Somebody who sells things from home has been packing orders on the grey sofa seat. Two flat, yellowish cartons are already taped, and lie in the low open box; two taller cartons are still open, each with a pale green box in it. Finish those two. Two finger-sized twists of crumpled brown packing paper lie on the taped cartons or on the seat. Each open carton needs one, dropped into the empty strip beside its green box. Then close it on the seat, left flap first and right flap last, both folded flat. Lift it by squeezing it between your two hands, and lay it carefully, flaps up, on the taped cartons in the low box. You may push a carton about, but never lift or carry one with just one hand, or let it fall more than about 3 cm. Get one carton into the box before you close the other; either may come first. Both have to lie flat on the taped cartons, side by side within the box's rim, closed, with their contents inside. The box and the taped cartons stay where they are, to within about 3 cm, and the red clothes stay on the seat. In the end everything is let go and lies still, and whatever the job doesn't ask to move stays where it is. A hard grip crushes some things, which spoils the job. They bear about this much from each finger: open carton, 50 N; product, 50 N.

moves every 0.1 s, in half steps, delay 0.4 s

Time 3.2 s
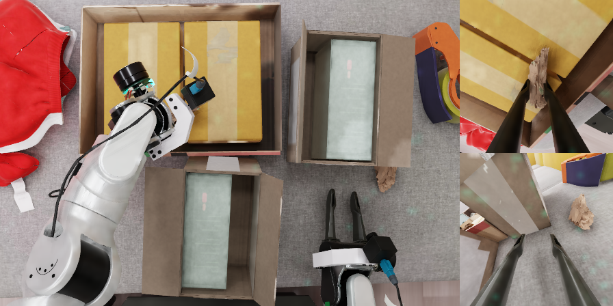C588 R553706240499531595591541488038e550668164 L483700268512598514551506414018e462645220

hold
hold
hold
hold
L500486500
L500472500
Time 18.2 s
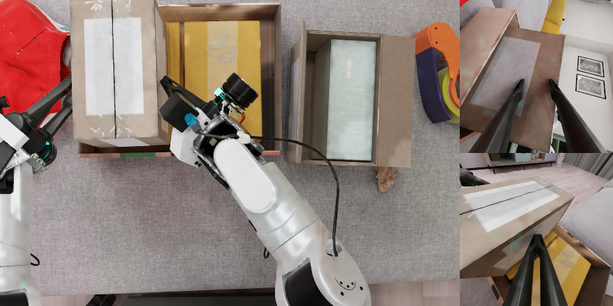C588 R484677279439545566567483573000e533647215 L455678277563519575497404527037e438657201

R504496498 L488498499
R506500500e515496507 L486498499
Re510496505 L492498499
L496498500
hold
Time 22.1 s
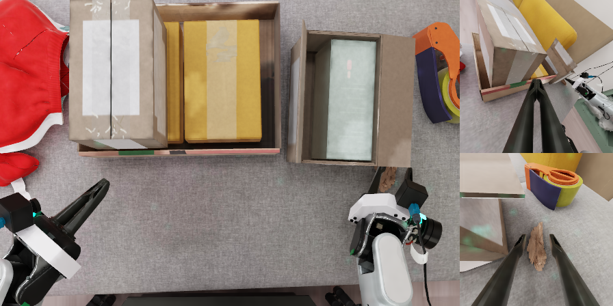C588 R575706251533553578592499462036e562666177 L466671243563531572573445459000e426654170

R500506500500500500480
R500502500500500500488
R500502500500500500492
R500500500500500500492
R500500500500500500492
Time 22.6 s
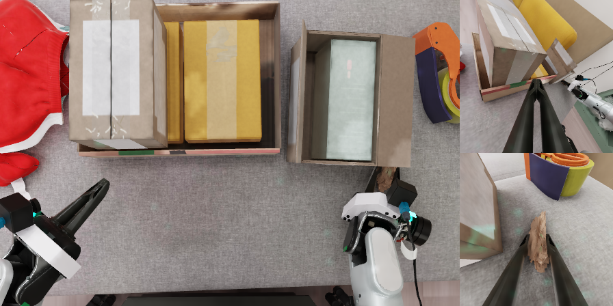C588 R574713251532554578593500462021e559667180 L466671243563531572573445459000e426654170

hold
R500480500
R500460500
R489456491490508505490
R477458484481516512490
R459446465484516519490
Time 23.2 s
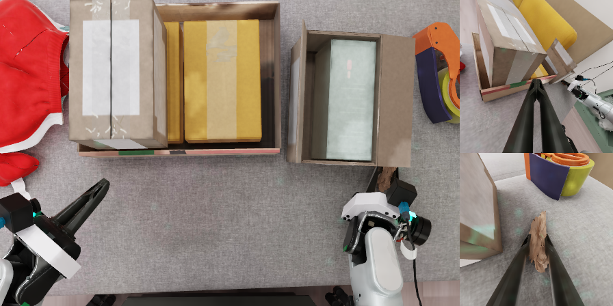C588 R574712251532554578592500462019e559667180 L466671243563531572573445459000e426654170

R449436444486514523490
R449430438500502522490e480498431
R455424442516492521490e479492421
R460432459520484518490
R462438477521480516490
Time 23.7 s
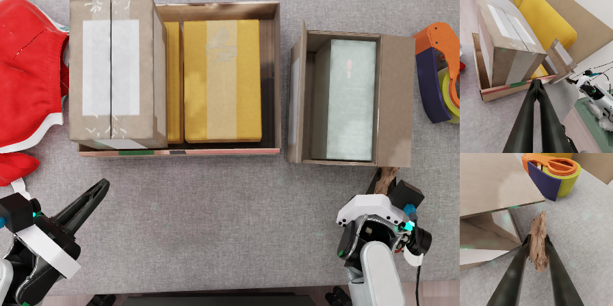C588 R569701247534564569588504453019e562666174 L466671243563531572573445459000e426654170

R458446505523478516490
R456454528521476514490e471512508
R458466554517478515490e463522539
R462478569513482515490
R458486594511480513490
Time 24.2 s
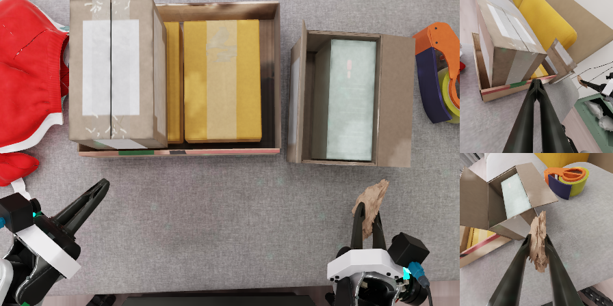C588 R555681236512560579590527465018e559664159 L466671243563531572573445459000e426654170

R453490612511478513490
R459494608509482511490
R466498595505488510490
R480508552502494506490
R493514515502498502504
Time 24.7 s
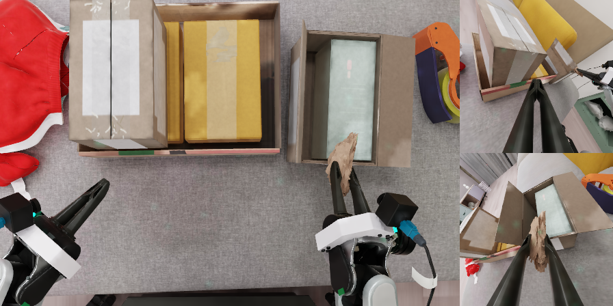C588 R543676254488549586590542488018e554668172 L466671243563531572573445459000e426654170

R498514500
R498506498500500500490
hold
R500502500500498500504
hold
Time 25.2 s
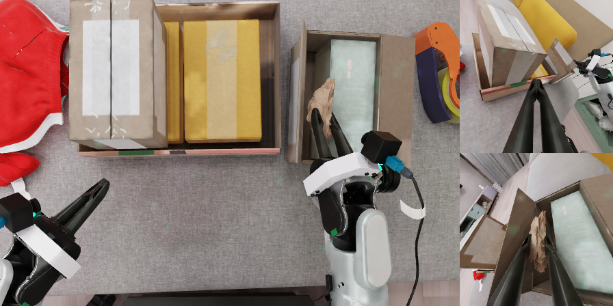C588 R538677269479545587588547497018e551667187 L466671243563531572573445459000e426654170

R502500500500500500490
hold
R500500500500500500504
R500500500500500500520 L522508504507506509500
R500500500500500500520 L545514508513514517500
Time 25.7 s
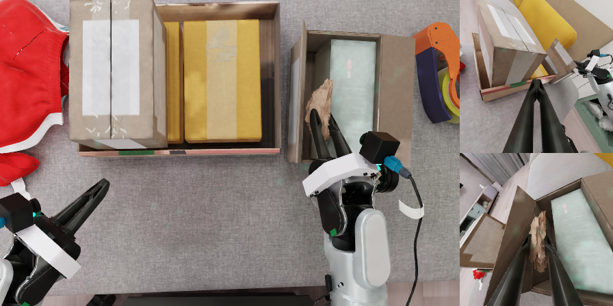C588 R538678269478545587588547497018e551667187 L466671243563531572573445459000e426654170

R500500500500500500513 L577522514524524526500
R500498500 L602528518531530536500
L610528521533530537500
R500498500 L608528521533530537500
R509484487505496518491e519500484 L610526523531530538500
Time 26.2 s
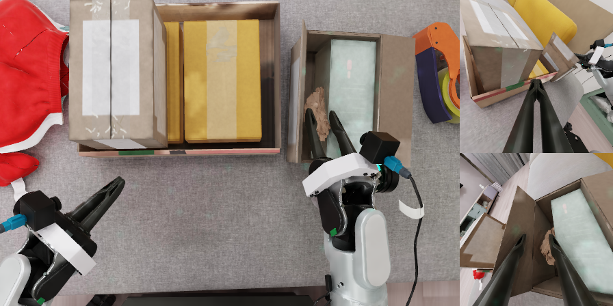C588 R538678269478545587588547497036e551667187 L473674244565532569575457450000e429657174

R518470472513490537491e525502468 L610526523529528538500
R532478455513488541483 L610526521529528540500
R539486443512488543487 L610526521530530542500
R552502427505490542483 L598522520527528538500
R561518417501492538489 L588518519523524532500
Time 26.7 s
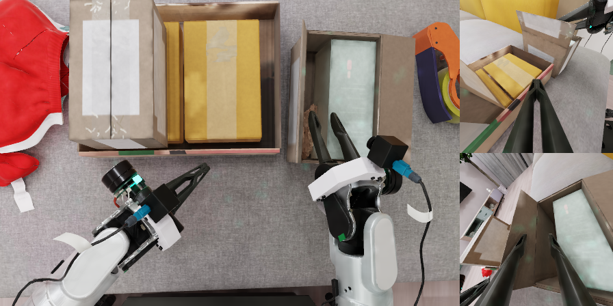C588 R539675267471539587583556502031e553667185 L501682249570538561565503424000e443664189

R564534420499494532489 L551508512514514519500
R562546429494496529500 L518498504504506506500
R557554463491498531500 L504502500
R552560494491498535500
R531546532495498533500
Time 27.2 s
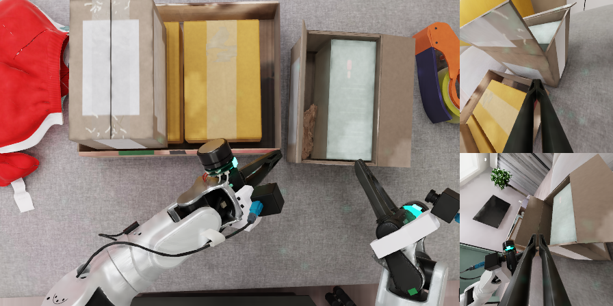C588 R551674250451516586554583515002e559667170 L526689254569548554539539417000e461662204

R513534559494500529500
R503516556498500520500
R499508542499500512500
R498504522500498506500
R499498508
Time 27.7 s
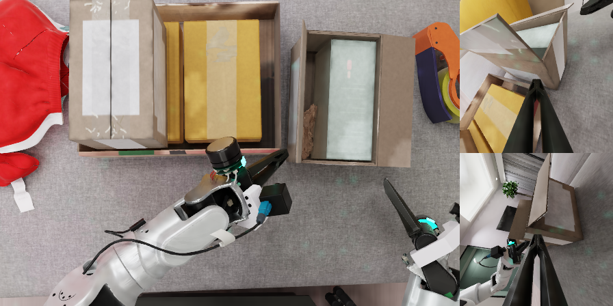C588 R563688246446507584526596509000e563665173 L527689254569548554537541416000e463661205

hold
hold
hold
R494500500 L504500502
R488500499 L510500503
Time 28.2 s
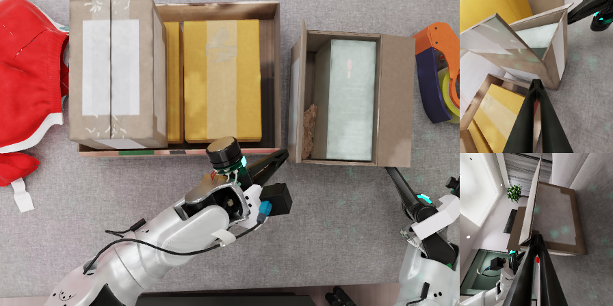C588 R563689254445503584518598509000e564664184 L527689254569548554537541416000e463661205

R482502498 L516500501
R478504496 L522500498
R481500494 L516498495
R487496491 L509494491
R489496485 L506492481
R488496479 L506492475
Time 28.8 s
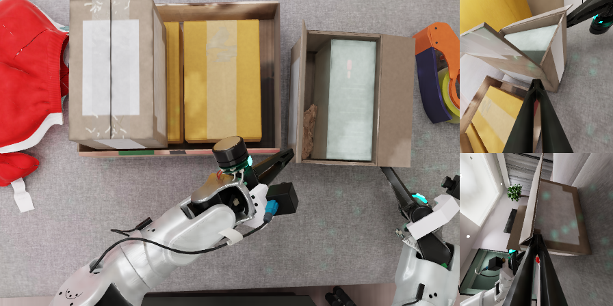C588 R561689254445502584518598509000e563665183 L530689254569549553536541416000e465660205

R486500457 L504494455
R485504439502498502500 L501494438504502498500e470514478
R484508433 L500498432e470514474
R484506433500498500500 L500498432502504496500
R485506435 L500498432502504496500
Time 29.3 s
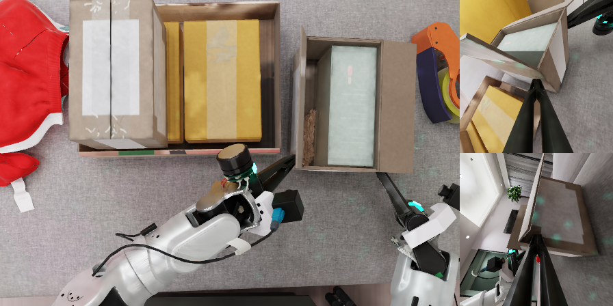C588 R560688250446502584519598509000e561666177 L530689251567549555537541417000e464662203

R485508437502498500500e474496454 L501500436
R486512457e476500476 L504504455
R488516477 L504508474
R495512490 L499502486
R500506496 L493498493
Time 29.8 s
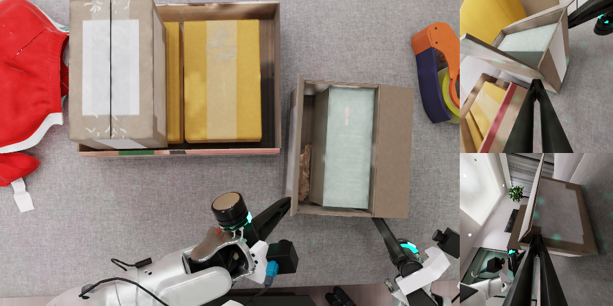C588 R558688234447501585519598511000e559666163 L529689235568548556537544418000e458665197

R514506503496496500500 L486492503496504494500
R527508508494498500500 L479490514491502493500
R531518515486496503500 L483470534472502478500
R532528519480492504500 L488452547453506464500
R525518532480490506500 L486444553453506462500
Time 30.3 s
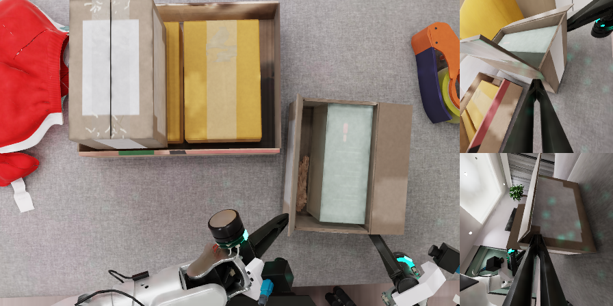C588 R558691229446501584518598511000e557665161 L528690231570547554536542417000e455666194

R519506541485492507500e517500555 L486448553453508464500
R517494559487490513500e518494573 L486448553453508462500
R518486577486490519500 L486446553451506462500
R515486561489492513500 L489458541461504471500
R509488539495494508500 L493470531474502480500
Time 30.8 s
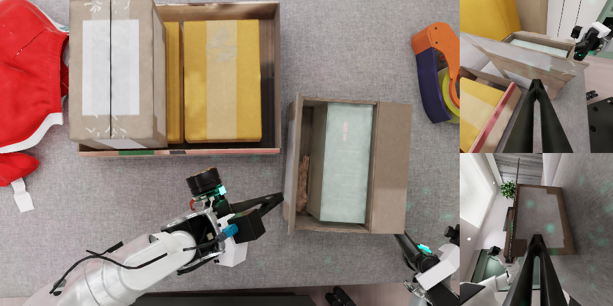C588 R565695234441511580514599497000e565664171 L524680240584542533536501407000e452663199

R503496518498496504500 L497486516487502491500
R501496508 L499496506
hold
hold
hold
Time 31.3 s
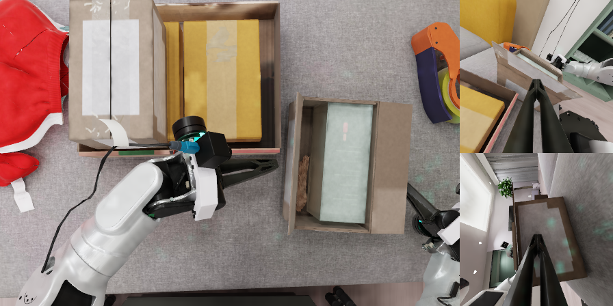C588 R569694247434511574503599488000e569661188 L522670250595527516526460412000e454659207

L506514500500500498500
L514530501500500494500
L534524497498500500500
L550512496497500506500
L560508497497500516500
L564514497496500524500
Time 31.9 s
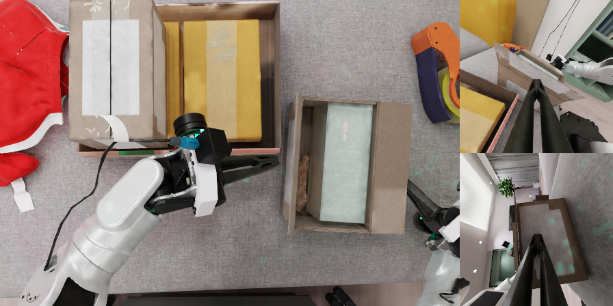C588 R569693248434511574503599488000e569660190 L522671251595526516526460412000e455659207

R488490499 L552520498498502518500e542476521
R478478500500502498500 L536528501499500512500e536478517
R485460493496502494500 L520526502501500508500
R497444492493500491500e517498444 L514518499500500504500
R496440494491500487500e524490452 L506508500
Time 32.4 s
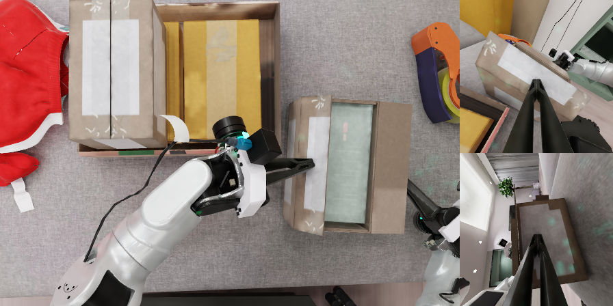C588 R568693248434511574503599488000e569660188 L536677250592537515530460413000e467657210

R488444495487498487500 L500504500
R468456497487500487500 L478490500500496506500
R452468500487500485500 L456476502503490510500
R444494501487498487500 L436488497510472521500e419520489
R444514503487500489500 L423508490515454537500e420520479
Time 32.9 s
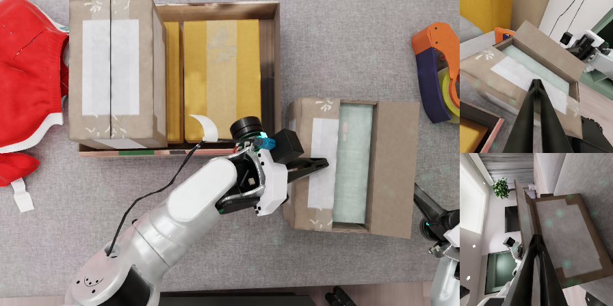C588 R565680248435520574510598482000e570662176 L541681250590541515532461414000e471654211

R456528504489500493500 L446538482517452541500
R470534506496500494500 L475556484517452539500
R484524505 L499552488513458533500
R492512503 L512538495510464529500
R500504502 L510520497505478518500
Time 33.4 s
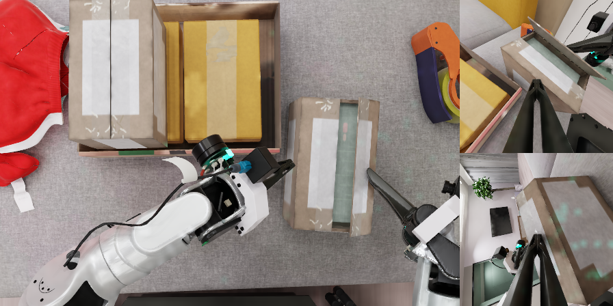C588 R552677248439537570521593469000e569663173 L527680250572556541561479423000e459658209

R504500500 L506504498502494506500e521510482
R532484497498500504500 Le510512479
R562470497503502508500 L500504496
R575494486507504513500
R576520476510506519500
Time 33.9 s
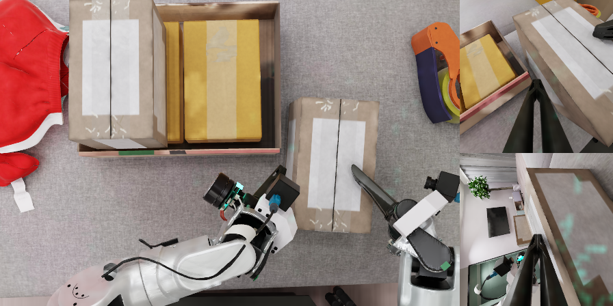C588 R549681249440538570522592469000e567663174 L526690249540565565583504445000e466661205

R541552485508508519528
R504572498508506519528
R484554503507502517529 Le507508483
R482528503505502512513 Le508508481
R490512503502502506506
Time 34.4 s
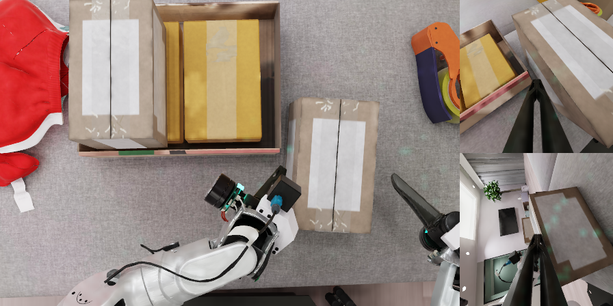C588 R564681246437526573510596474004e571662173 L526690248539565565584505445000e467662202

R496504500
R500500500
hold
hold
hold
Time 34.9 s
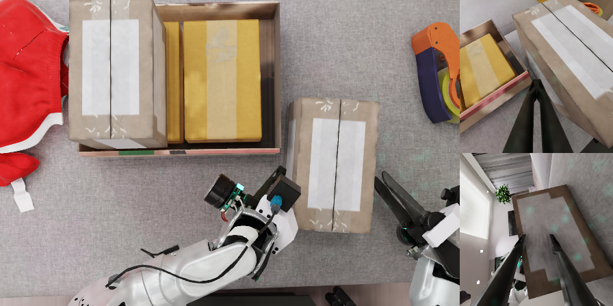C588 R562691246437517576499597478036e566664177 L526690248539565565584504445000e468663200

hold
hold
R494498500 L508498499
R488498501 L514498499
R482500498 L518500497
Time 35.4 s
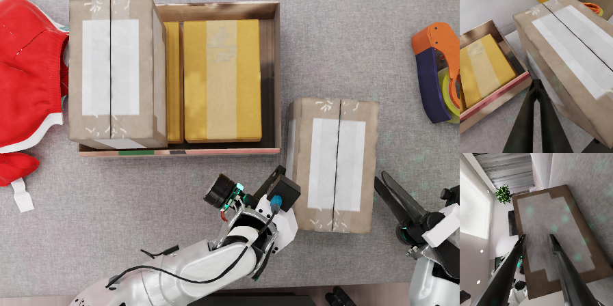C588 R562691246437516576499598478036e566664177 L526690248539565565584505445000e468663200

R478502496 L522500494
R482502496 L516500495
R488502495 L509500493
R487492493 L509488491
R489482493 L509478491
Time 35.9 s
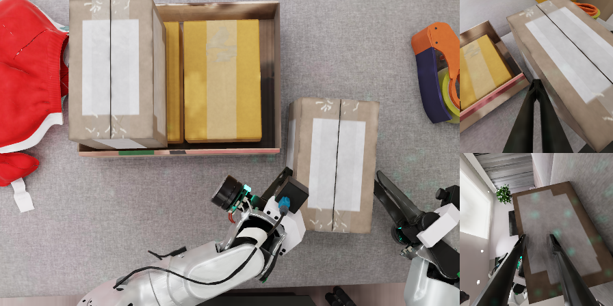C588 R560690246437516576499598478036e565664176 L528690248539565565584504445000e470663200

R490474495 L511468493e505502494
R490470495 L511466493e505502494
R492482495 L511478491
R490494497 L509488493
R490498499 L510492495
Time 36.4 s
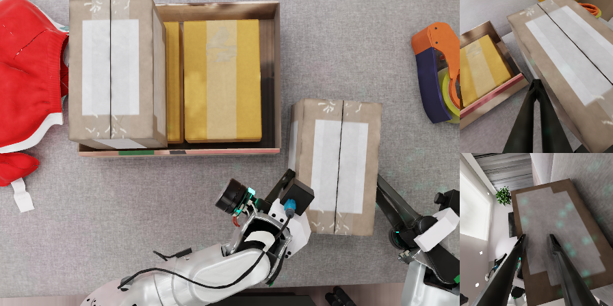C588 R559689245439517577499597477036e565665173 L529689247537566565585505447000e471662200

R490498499 L510494495
R490498499 L510494495
R490498499 L510494495
R490498499 L510494495
R490498499 L510494495
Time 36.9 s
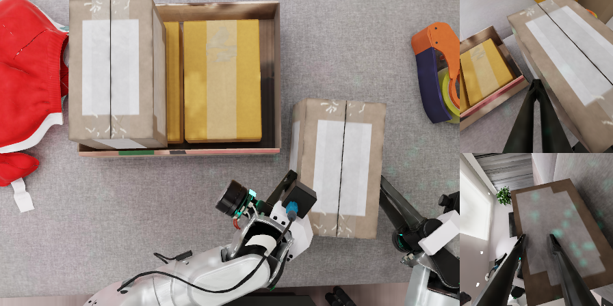C588 R559685245439517577499597478036e565664171 L529685247537566566585506447000e472663200

R490498499 L510494495
R490498499 L510494495
R490498499 L510494495
R490498499 L510494495
R490498499 L510494495
R488482497 L512476495
R488464497 L511460493
R488440497502494502500 L511434493
R488424497502494504500 L511418493
R480416504502494502500 L504412500
R473414510500494500500 L497412506502502498500e512482521
R447442537496488498500 L470440531498498496500e496488518
R425472560494484499500 L448472550491496493500
R409486570492484499500 L433486562492496495500
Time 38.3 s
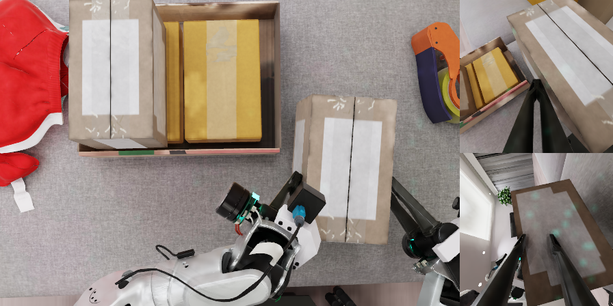C588 R558672245439517577498597477036e567663170 L529672247536566565585506447000e471660204

R406488572494486500500 L429486564496496494500
R403490570496488500500 L427490566498496494500
R405492568498490500500e466486577 L429492566
R407500566498490502500e464480571 L431498566e456476524
R409504562500492502500 L433504566500500498500e460472523
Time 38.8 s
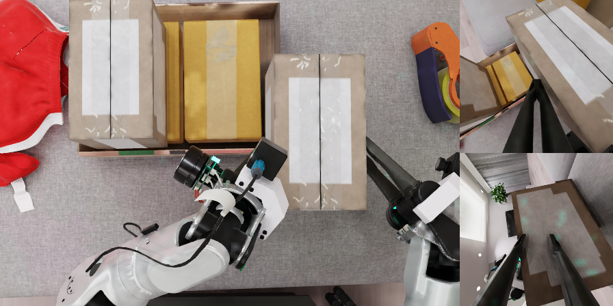C588 R545663259436523573502596471036e565663183 L515663258534570562587501451000e466657209

R426516546500494502500 L450516550
R444528531500494502500 L467526535
R463540515500494502500 L487540517
R472546506500494502500 L497546508
R480540500 L504538502
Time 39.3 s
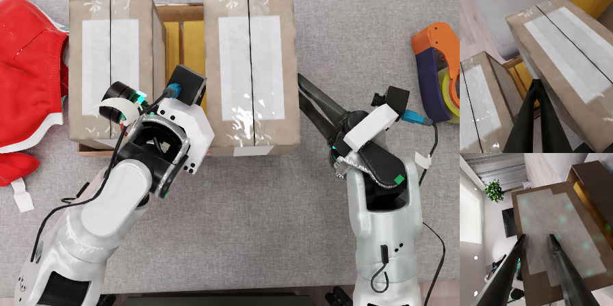C588 R525664277434526571503595469036e556660201 L495664276533571562589499454000e455653214

R486528497 L510528499
R488514495 L512514499
R488506495 L512506497
R492500497 L508500497
R498498496 L506498498
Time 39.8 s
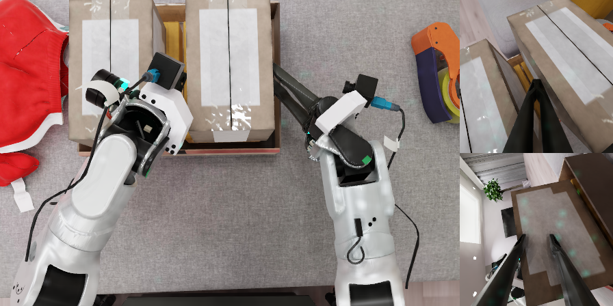C588 R520675281433525570503595469036e551658206 L490675280533571562589498455000e454653213

R504496498 L502496498
R510496499 L498494498
R512496499 L494496500
R514496501 L492498501
R508498501 L496500500
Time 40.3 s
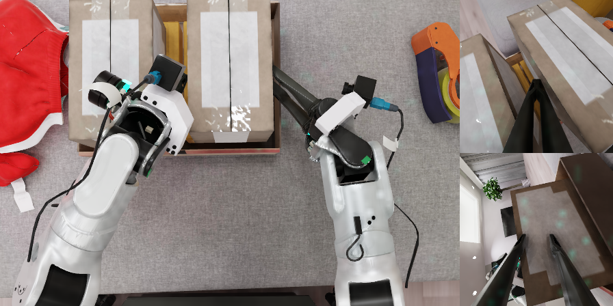C588 R520676281432525569503595469036e551658206 L491676280534571562589498454000e454654213

hold
hold
hold
hold
hold
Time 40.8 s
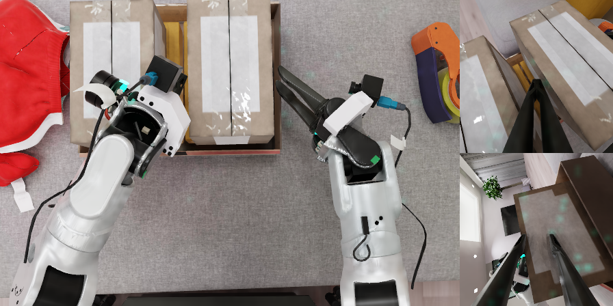C588 R522675280431524568503595469036e552657206 L490676279535570562588498453000e454654212

R509496493 L496492496
R519494484 L495484492
R537492459 L486450475
R551488440 L477422460
R558492425 L467430441511504493524
R556494419 L461446423521508488524
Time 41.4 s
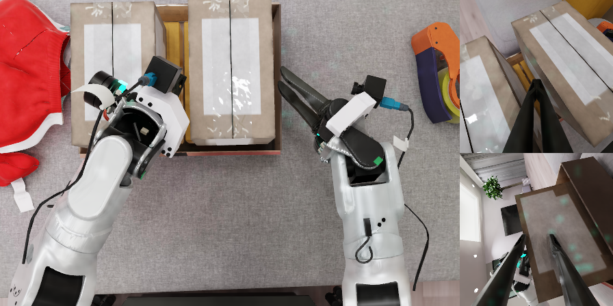C588 R523674280431524568503595469036e554658204 L490675279535570562588498452000e452654212

R532500449 L466474427523508488529
R510502481 L473490440525506486516
R502500496 L487500467511504491508
L495504490
L500498500
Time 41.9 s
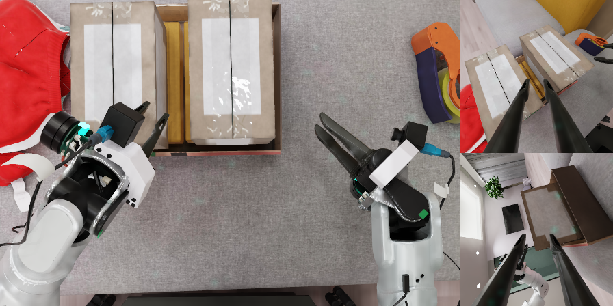C588 R536671264431524568503595469036e563663189 L483659265542561567586498449025e441656204

hold
hold
hold
hold
hold
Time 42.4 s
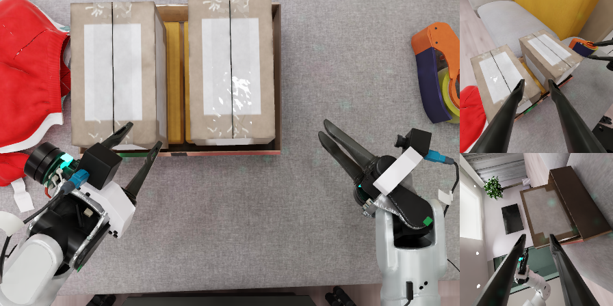C588 R537671262431524568503595469036e564663187 L480658259547554570584497446036e436659195

hold
hold
hold
hold
hold
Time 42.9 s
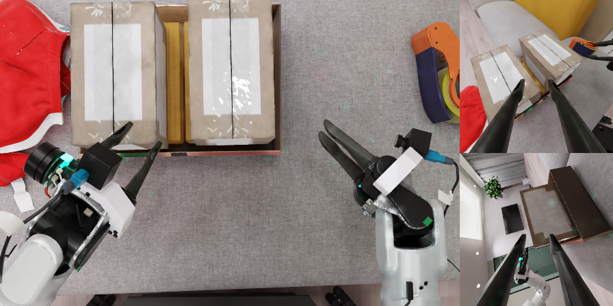C588 R537672262431524568503595469036e564663187 L480658259546554570584497446036e436659196

hold
hold
hold
hold
hold
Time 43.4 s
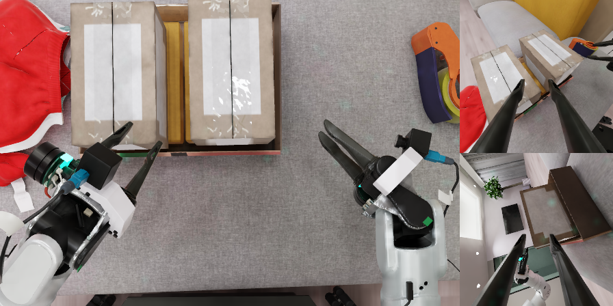C588 R537672262431524568503595469036e564663187 L480658259546554570584497447036e436659196

done
